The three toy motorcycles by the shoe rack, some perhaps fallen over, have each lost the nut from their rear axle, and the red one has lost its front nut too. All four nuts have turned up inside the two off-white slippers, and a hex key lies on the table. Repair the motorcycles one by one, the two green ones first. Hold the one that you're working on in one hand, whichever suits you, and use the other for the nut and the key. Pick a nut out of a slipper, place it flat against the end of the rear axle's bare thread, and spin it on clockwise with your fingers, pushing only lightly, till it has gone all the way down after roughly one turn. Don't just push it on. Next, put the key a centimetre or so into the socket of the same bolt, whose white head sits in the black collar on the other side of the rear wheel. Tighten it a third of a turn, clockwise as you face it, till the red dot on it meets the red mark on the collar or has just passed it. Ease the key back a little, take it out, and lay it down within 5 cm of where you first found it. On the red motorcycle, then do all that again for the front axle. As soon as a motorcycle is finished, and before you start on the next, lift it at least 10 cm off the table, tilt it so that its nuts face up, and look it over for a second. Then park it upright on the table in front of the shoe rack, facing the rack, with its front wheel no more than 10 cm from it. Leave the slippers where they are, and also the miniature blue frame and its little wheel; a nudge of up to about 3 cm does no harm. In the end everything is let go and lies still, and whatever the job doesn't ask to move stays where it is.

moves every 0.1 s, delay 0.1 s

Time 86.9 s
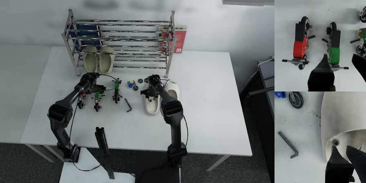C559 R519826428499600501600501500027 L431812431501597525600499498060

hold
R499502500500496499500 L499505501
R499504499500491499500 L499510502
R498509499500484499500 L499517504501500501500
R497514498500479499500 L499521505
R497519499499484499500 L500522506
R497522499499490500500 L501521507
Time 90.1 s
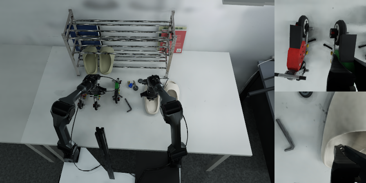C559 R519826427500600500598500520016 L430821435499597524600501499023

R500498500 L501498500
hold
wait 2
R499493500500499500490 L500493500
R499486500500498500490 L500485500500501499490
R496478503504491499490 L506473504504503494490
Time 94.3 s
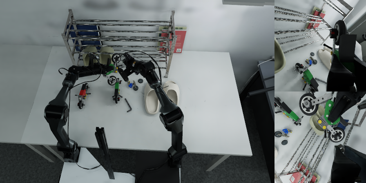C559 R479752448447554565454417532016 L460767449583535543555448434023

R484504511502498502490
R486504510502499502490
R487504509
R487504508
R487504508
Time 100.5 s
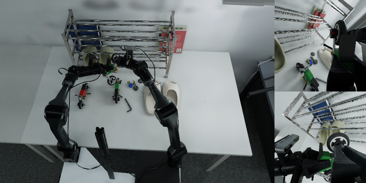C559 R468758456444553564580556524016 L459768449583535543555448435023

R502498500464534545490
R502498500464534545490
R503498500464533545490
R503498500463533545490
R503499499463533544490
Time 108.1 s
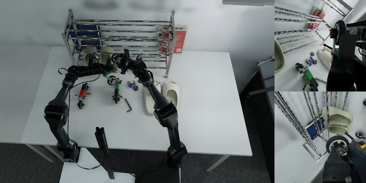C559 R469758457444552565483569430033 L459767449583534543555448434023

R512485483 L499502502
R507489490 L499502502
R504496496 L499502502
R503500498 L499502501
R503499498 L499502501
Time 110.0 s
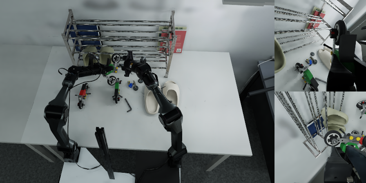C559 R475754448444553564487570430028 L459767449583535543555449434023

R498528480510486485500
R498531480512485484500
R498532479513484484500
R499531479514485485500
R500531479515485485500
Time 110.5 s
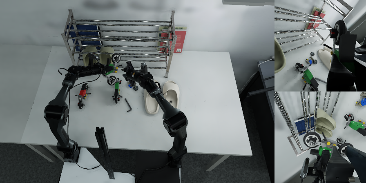C559 R477768439445559559516577438026 L459767449583534543555449434023

R502529480516486485500
R503528481517487485500
R503525483518487485500
R503523485518488486500
R501521488519488486500
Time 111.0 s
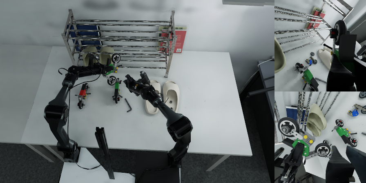C559 R480782430446560560544580460026 L459767449583535543555448434023

R499519490520489486500
R497520491520489486500 L500500500481492491490
R496520491520489486500 L501500500462485481490
R494521489519488485500 L500500500447479473490
R493523488519488484500 L500499500442477471490
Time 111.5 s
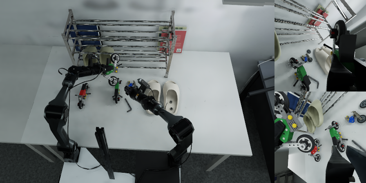C559 R482794424448556565564575487026 L459768449583534543553428454023

R494525487518488483500 L500499500440477470490
R496529487516489482500 L500499500440477470490
R499532486514489481500 L500499500441477471490
R501533486514490480500 L500498501442477471490
R504532485514490480500 L500497501442477471490
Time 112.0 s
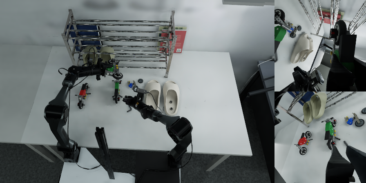C559 R482805418450554568581557514026 L460768448584534543515410542023

R505531485513490480500 L500497501442477471490
R507529485513490480500 L500498501442477471490
R507529485513490480500 L500498501442477472490
R509527486512490481500 L500498501443477472490
R509523487511491482500 L499498501448479475490
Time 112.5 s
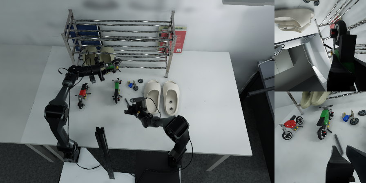C559 R486817411455555570589529534026 L460768448583534543464474590023

R506517491509493487500 L500498500460484481490
R504514493508494488500 L500498500478491489490
R503513495507495490500 L500498501491496496490
R503513495506495491500 L500498501497499499490
R503512496505496492500 L500498500
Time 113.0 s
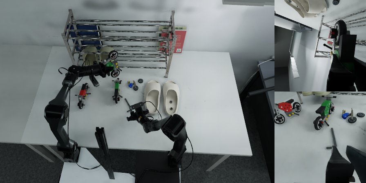C559 R490824407459556572589508545026 L460767448583535543448520583023

R501509497504497494500 L500498500
R498507501503498496500 L499497501
R496506504 L499498501
R495506506
R494504507
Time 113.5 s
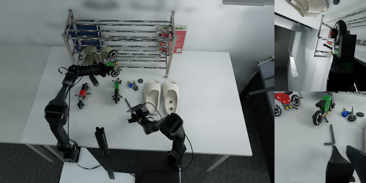C559 R491827407461557573588500547026 L460767449583535544448521582023

R494501506
R495499505
R495498504
R495498504
R495498504
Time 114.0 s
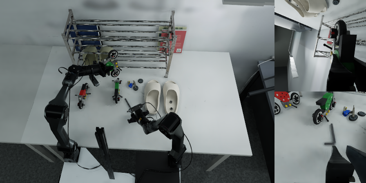C559 R490828407461557572588499548026 L460767449583535544447521582023

R496499504
R497499503
R498499501
hold
hold
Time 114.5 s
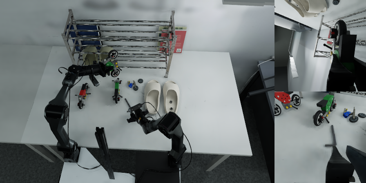C559 R489828408460555573588499548026 L460767449583535544447521582023

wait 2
R497502505
R494504511
R491507517499501501500
R491509520
R491512520
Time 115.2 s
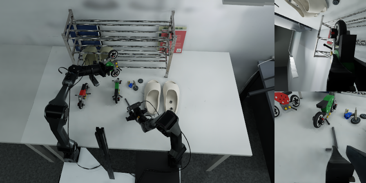C559 R487829412460555573588500548026 L460767449583535544447521582023

R492514518
R493515515
R494514513
R495513512
R495512511
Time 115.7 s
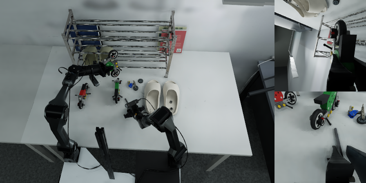C559 R483835419461556573588501547026 L460767449583535544448521582023

R496509509
R498510506
R501509503
R502507500
R503507498498501498474
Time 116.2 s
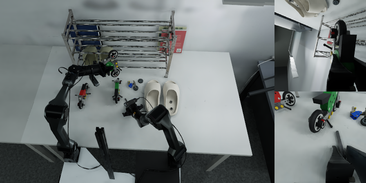C559 R481837423460554574588501547026 L460767449583535544448521582023

R503507497498501498474
R503507497498501498489
R503507497498500498493
R503506497498500498493
R503506497498500498493
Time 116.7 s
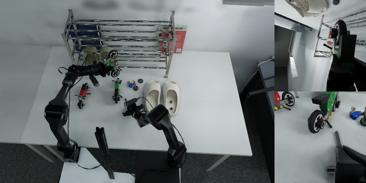C559 R481837423460554574588501547008 L460767449583535544448521582023

R502496496
R502486497
R502477497
R501469498
R499472501
R498479503503500502493
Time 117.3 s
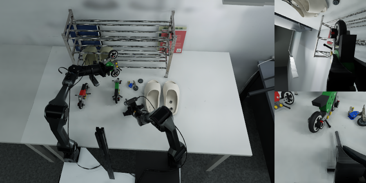C559 R483834421462558572589500546008 L460767449583535544448521582023

R497485503503500502493
R497485504503500503493
R497485504504500503493
R496485504504500503493
R496488503503499502493
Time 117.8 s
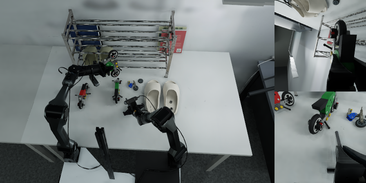C559 R483832421463558572589500546008 L460767449583535544448521582023

R498491503503500502493
R498493503
R498496502
R499498501
hold
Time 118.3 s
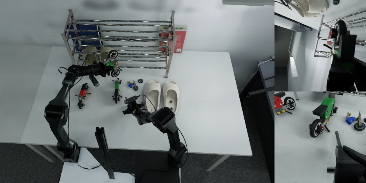C559 R483830422462556573589501546008 L460767449583535544448521582023

hold
hold
hold
R500492500
R500484500499499500493
R499470502498493498493
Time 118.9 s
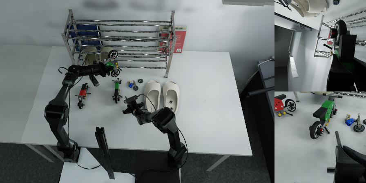C559 R482828422461555574589501546008 L460767449583535544448521582023

R499462504497487495493
R503464504497486491493
R506471502497487489493
R513470502498490484493
R518466504500492481493
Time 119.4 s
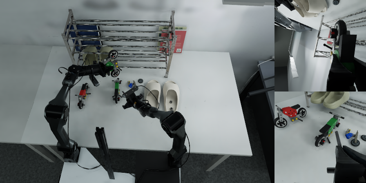C559 R481811424453558567579495561008 L460767449583535544448521582023

R516462500503493478493
R510463496504494477493
R509469496506498477493
R509473497508500477493
R509479498509501478493
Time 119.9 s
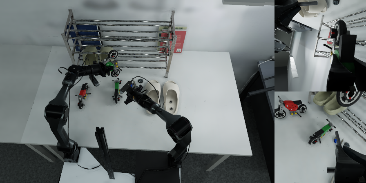C559 R484795425463564567567469567008 L460767449583535544448521582023

R508483498509501477493
R507487497509501477493
R507489498510502477493
R507492499510502477493
R507495501511502477493
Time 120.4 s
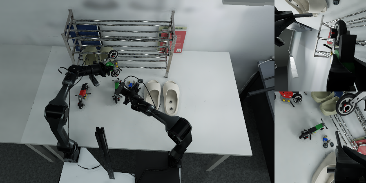C559 R484786423479561577552440561008 L460767449583535544448521582023

R506495502511502477493
R505494502512502477493
R503492502513502477493
R502490502513502477493
R500488502514502478493
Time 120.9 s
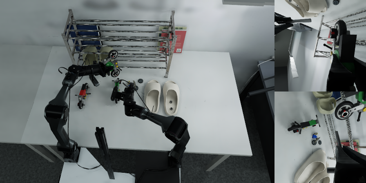C559 R483782423493550587529418549008 L460767449583535544448521582023

R498486502515502479493
R494485502517502479493
R490484503517501479493
R491489508513502484493
R494495512508503490493
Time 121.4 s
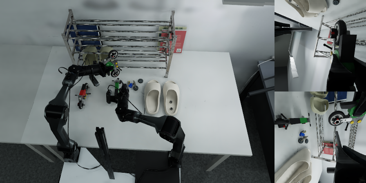C559 R478776423500531595505405531008 L460767449583535544448521582023

R498499513505504494493
R500501512503504495493
R503501510503504496493
R504502510502504496493
R505502511501504497493
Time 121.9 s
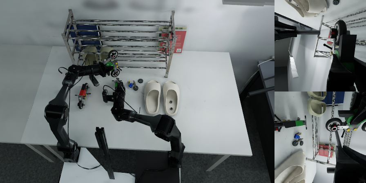C559 R473775426500526597500403526008 L460767449583535544448521582023

R504503512501504497493
R504503511501504498493
R504504508501504498493
R505503506501503498493
R506502505501503498493
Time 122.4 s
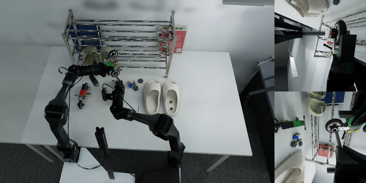C559 R473775429502525597499403525008 L460767449583535544448521582023

R506502504501503498493
R506502504500503498493
R506503504500503498493
R505502503501503498493
R505501502
R504500501
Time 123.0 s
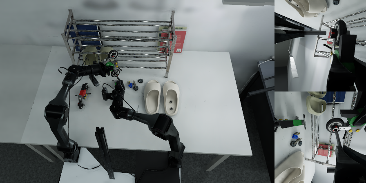C559 R473776430503525597498403525008 L460767449583535544448521582023

R503499500
hold
hold
hold
hold
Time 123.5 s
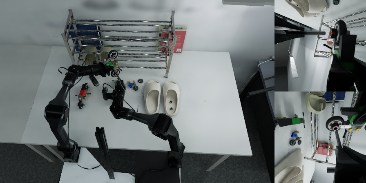C559 R474776430505524597498403524008 L460767449583535544448521582023

R499501502
R497502505
R496502507
R495502507
R496501505
R496500503
R496500501
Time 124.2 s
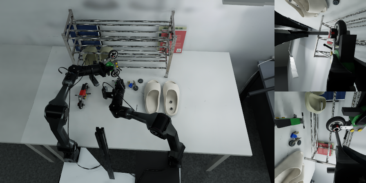C559 R474777432506524597498403524008 L460767449583535544448521582023

R496500501
R496501501
R497501500
R497501500
R497500500
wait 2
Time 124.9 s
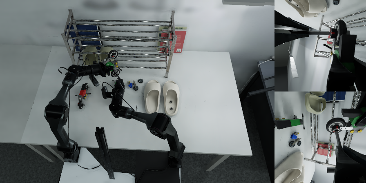C559 R473777432505524597498403524008 L460767449583535544448521582023

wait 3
R499501502
R498502505
R498502504
R499501503
hold
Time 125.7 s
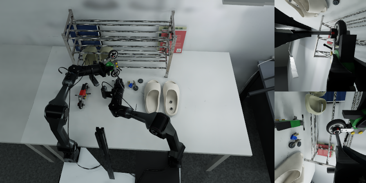C559 R472777433505524597498403524008 L460767449583535544448521582023

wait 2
R499501501
R498501503
R497501504
R497502505
R498501503
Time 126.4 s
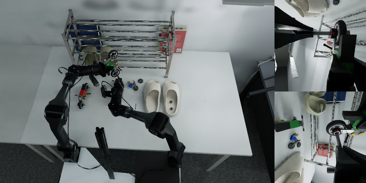C559 R471777435505524597498403524008 L460767449583535544448521582023

R498501501
R499500500497500504493
R499500500495501508493
R499501500491503514493
R500500499489504518493
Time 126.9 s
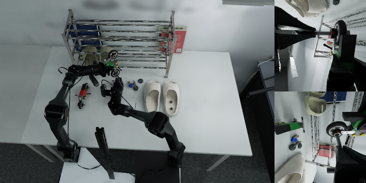C559 R471777436505527596502404527008 L460767449583535544448521582023

R500500498487504521493
R500500498486504522493
R501499497486504523493
R501499497486504523493
R500500497486504523493
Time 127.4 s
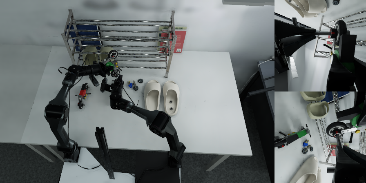C559 R471778436501544590530414542008 L460767449583535544448521582023

R500499498486505522493
R500499497486505522493
R500499497486504523493
R501500497486504523493
R500500497485504523493
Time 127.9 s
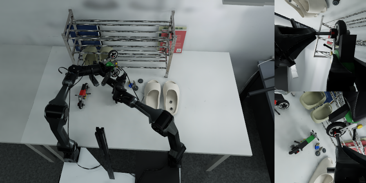C559 R471778436492559580556436553008 L460767449583535544448521582023

R500499497485505522493
R500499497486505522493
R500500497486505522493
R500500497486504522493
R500500497486504522493
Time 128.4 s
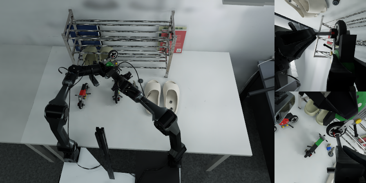C559 R471778436478569569575467557008 L460767449583535544448521582023

R500500497486504522493
R500500497486505522493
R500500497486505522493
R500500497486505523493
R500500497486504523493
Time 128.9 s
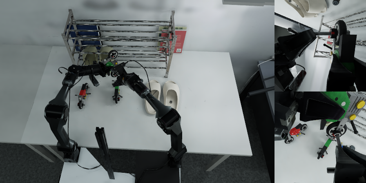C559 R471777436462573557584501554008 L460767449583535544448521582023

R500500497486504523493
R500500497486505522493
R500500497486505522493
R500500497487505522493
R500500497487504522493
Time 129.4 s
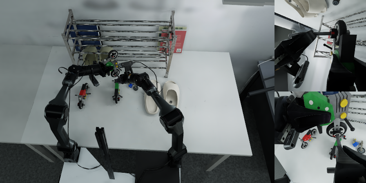C559 R471777436444568547582536544008 L460767449583535544448521582023

R500500497486504522493
R500500497486505522493
R499500497486505522493
R499500497488504519493
R499500497490503516493
